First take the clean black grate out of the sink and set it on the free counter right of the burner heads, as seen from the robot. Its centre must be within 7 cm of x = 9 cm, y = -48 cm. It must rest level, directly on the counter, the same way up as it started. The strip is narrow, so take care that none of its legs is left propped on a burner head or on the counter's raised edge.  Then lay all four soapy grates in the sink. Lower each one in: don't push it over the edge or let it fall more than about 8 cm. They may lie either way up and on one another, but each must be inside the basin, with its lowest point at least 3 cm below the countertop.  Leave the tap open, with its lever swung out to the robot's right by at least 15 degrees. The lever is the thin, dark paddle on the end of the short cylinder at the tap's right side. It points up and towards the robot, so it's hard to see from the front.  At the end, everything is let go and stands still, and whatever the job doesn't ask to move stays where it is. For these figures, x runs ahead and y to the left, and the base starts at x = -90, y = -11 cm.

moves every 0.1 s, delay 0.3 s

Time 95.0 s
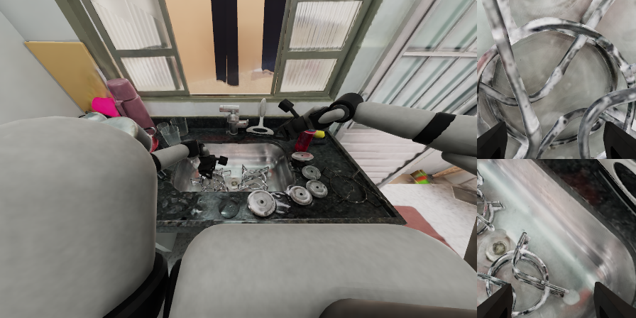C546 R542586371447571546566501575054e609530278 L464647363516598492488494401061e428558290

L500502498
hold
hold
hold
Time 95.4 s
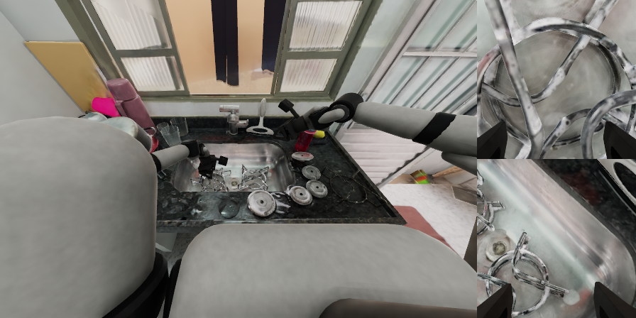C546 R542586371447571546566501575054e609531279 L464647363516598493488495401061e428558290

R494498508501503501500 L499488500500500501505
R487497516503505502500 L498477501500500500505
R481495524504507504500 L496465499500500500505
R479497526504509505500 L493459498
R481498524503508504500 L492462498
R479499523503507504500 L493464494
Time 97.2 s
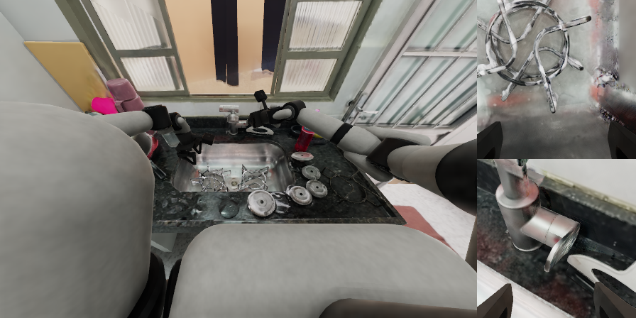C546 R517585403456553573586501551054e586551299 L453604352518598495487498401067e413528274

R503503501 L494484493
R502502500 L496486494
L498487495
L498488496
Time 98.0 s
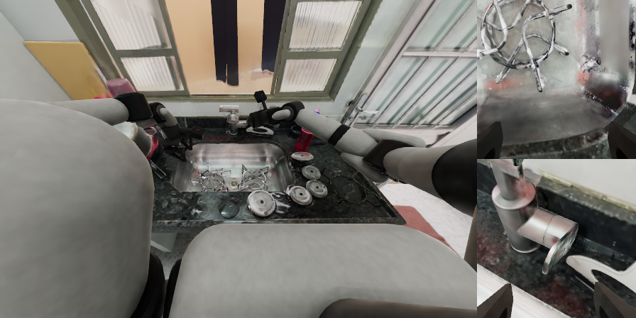C546 R518586403457553573586501550054e585552300 L448595348519598497488499401067e411520266

L500492497
R497496500 L502495498
R499496501 L503495498
R499497500 L502495498
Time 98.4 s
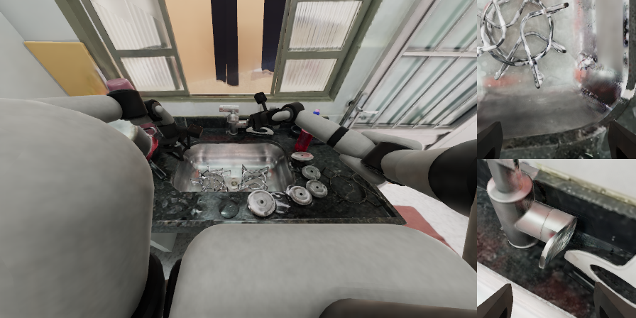C546 R519588403458555573587501550054e585554299 L447593347519598497488499401067e411518264

R499498500 L502495498
R500497501 L502496499
L501498499
hold
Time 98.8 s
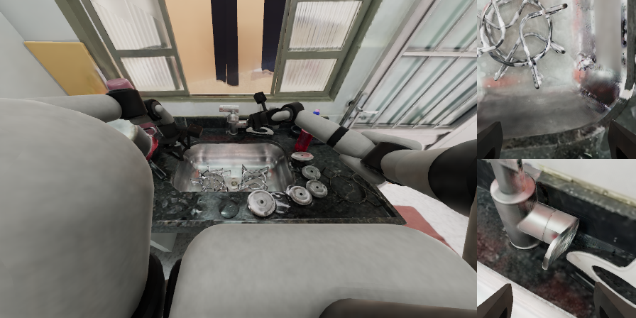C546 R518587403457554573586501550054e585554299 L447592347519598497488499401067e411518264

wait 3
R498502501
R497503503
R496504503
R497504504
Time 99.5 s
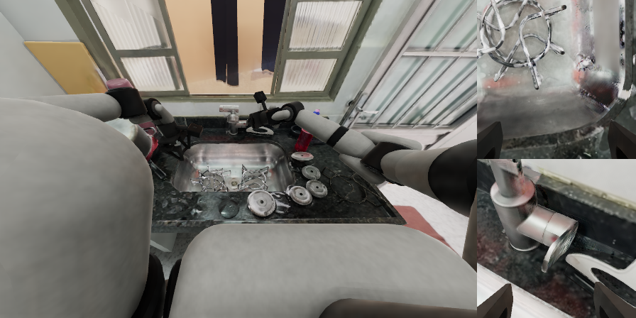C546 R518586403458554573586500550054e584554300 L447592346519598496488499401067e411518264

R496504504
R496503503
R495503503500501501500e493508501
R494504504e492509501
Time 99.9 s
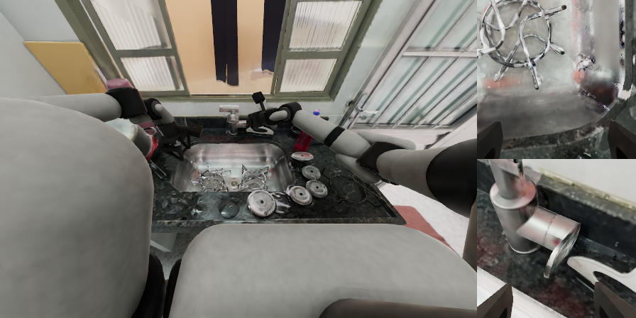C546 R516588404458554573587500550054e582555301 L448592346520598496488499401067e411518264

R495506502
R497507502
R497507503
R496506503
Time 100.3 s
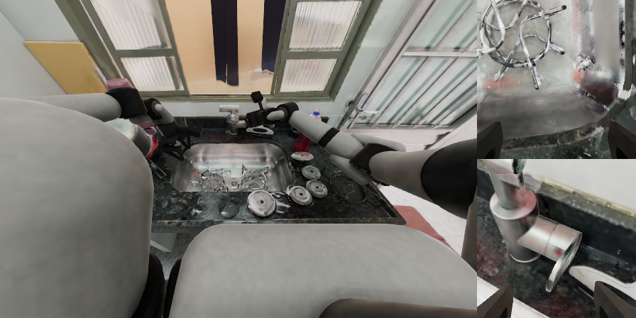C546 R514588406458553574587501549054e580557301 L448592346520598496488499401067e411518264

R496505503
R497504505e493507501
R498503504e494508500
R497506503500500501495
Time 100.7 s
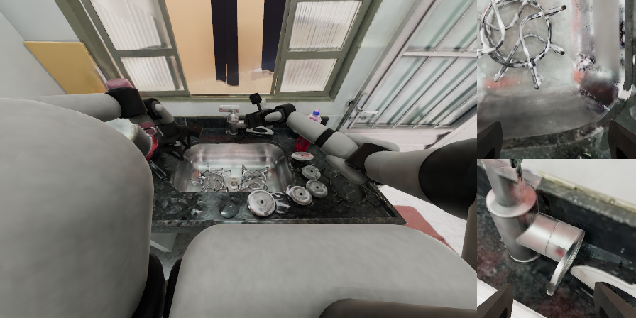C546 R514590407459554574587500549054e578558302 L448592346520598496488499401067e411518264

R497508503499500500495
R498507503
R497504504
R498504505
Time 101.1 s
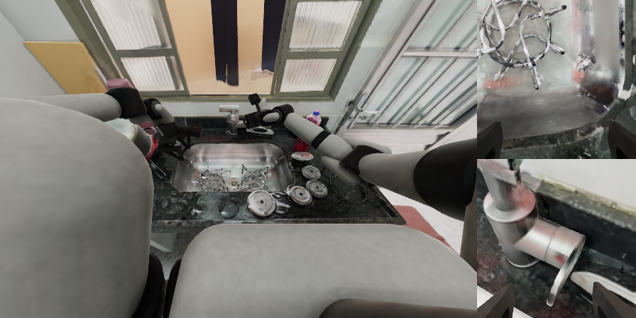C546 R513592409459554574588500548049e576559303 L448592346519598496488499401067e411518264

R498502505
R499501506501499501492
R500500507501499501492e495504500
R502500505e496505500
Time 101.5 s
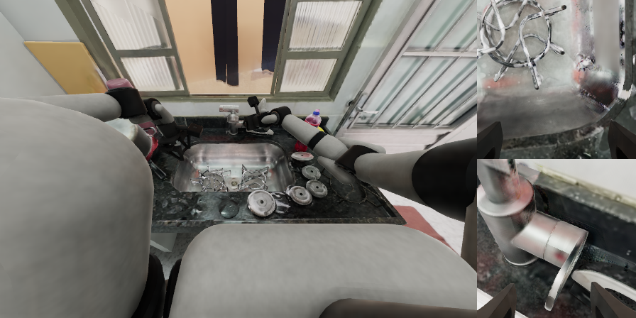C546 R513595410459555573588500548049e573560303 L448592346519598496488499401067e411518264

R501504502499499501485
R501508501499498500485
R505507502499499500492
R506505503
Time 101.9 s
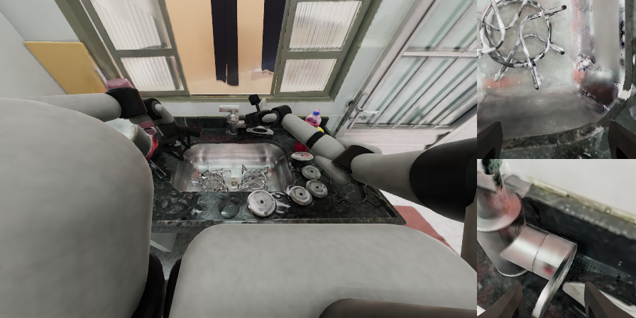C546 R513593413458552574587500549034e572561304 L448592346519598496488499401067e411518264

R506504504500499500500
R506503504
R506502504500499500495
R506501505501498500495
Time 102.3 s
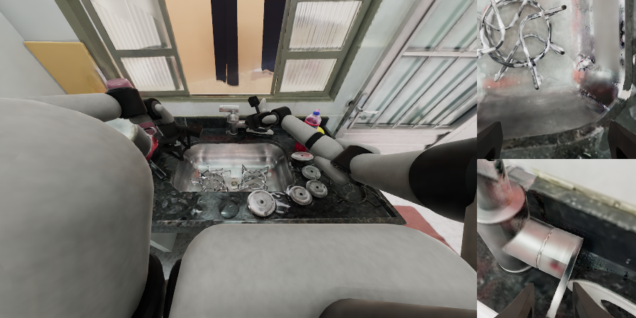C546 R513596414457553573586501551025e572561304 L448592346519598496488499401067e411518264

R507500506
R507500506
R507501506
R506500506
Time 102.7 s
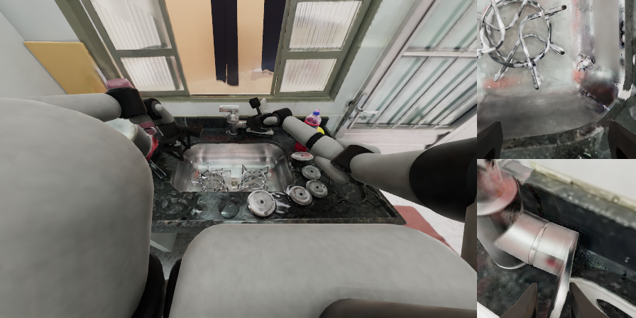C546 R515598415455554572585501552021e572560304 L448592346519598496488499401067e411518264

R504499504
R501497502
R501497502
R501496502
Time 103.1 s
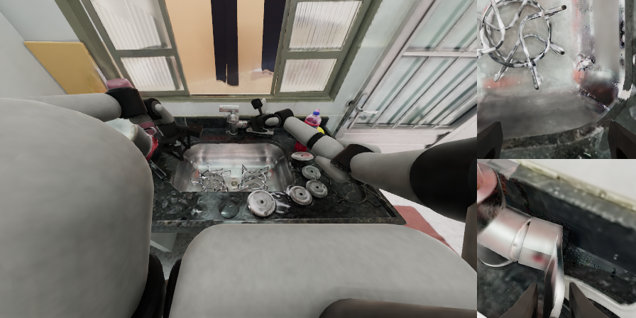C546 R517599416456554572586501552021e572560304 L448592346519598496488499401067e411518264

R501497502
R501497501
R501497501
R501498501
hold
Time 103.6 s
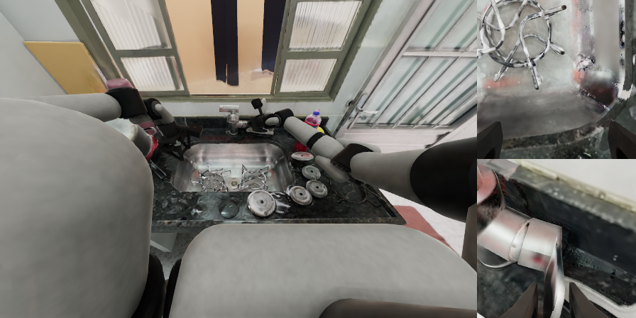C546 R517599416456554572585501552021e571560304 L448592346519598496488499401067e411518264

hold
hold
R503495494500499500514
R506491487500499500514
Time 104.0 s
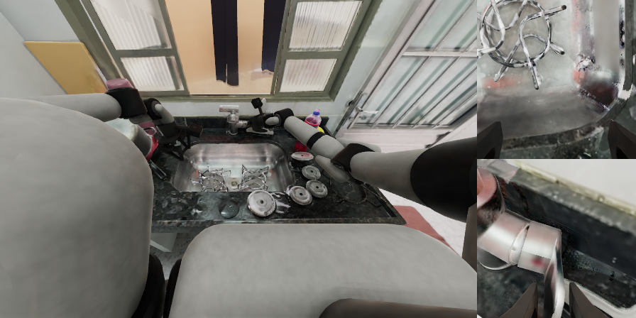C546 R517599416456553572585501552021e572559304 L448592346520598496488499401067e411518264

R510489481499500499523
R513493478498501499516
R517493473498500499528
R521489470499500499520
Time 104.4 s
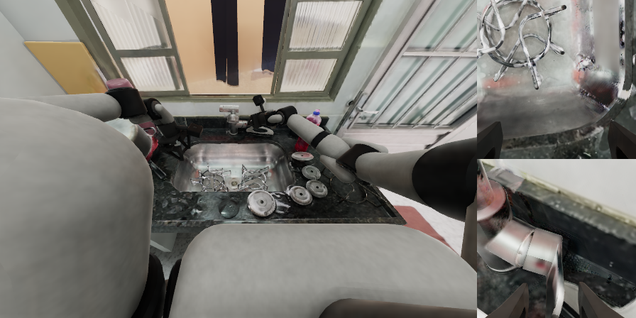C546 R519592414454551573585500553040e577559302 L448592346520598496488499401067e411518264

R519490474499501499522
R516494478498501499513
R509500487498501499507e509507491
R505502495e502507496
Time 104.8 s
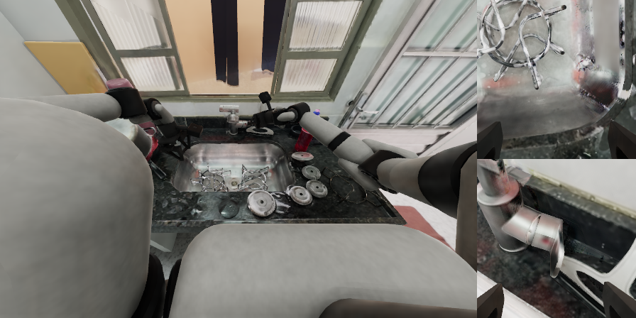C546 R525586404454552572584500553071e587559297 L448592346519598496488499401067e411518264

R500507496
R496506495
R496505496
R496505496
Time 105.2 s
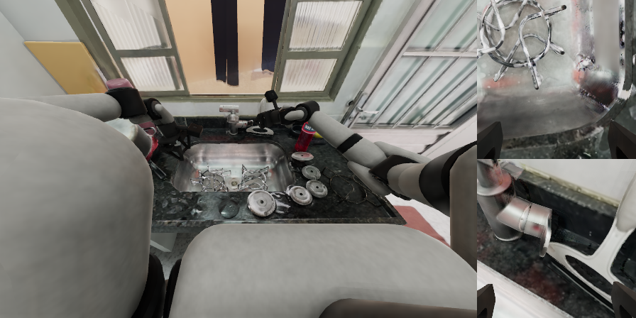C546 R529585402456552573585500552077e591560294 L448592346520598496488499401067e411518264

R497503497
R499501498
hold
hold
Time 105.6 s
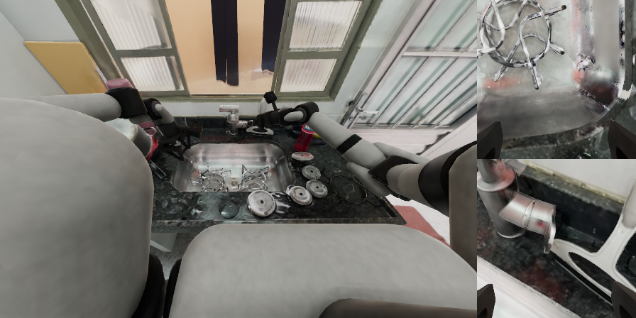C546 R528586401455553572585501552077e591560294 L448592346520598496488499401067e411518264

hold
hold
hold
hold
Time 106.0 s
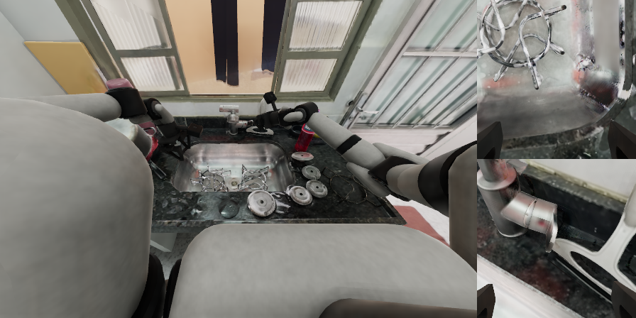C546 R528586401455553572585501552077e591560294 L448592346520598496488499401067e411518264

hold
hold
hold
hold
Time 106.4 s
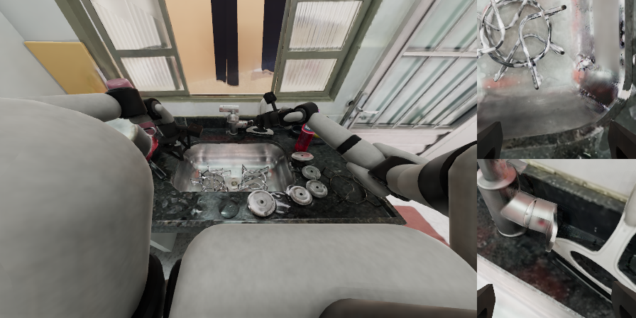C546 R528586401455553572585501552077e591560294 L448592346520598496488499401067e411518264

hold
hold
hold
hold
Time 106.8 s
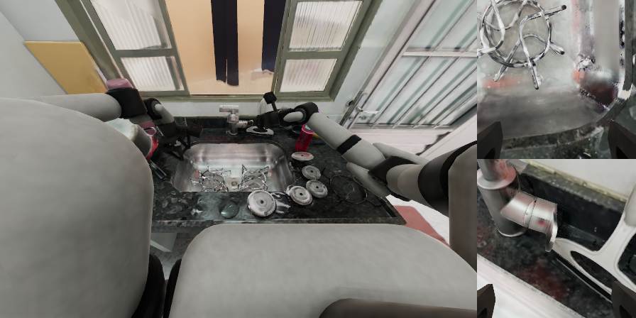C546 R528586401455553572585501552077e591560294 L448592346520598496488499401067e411518264

done
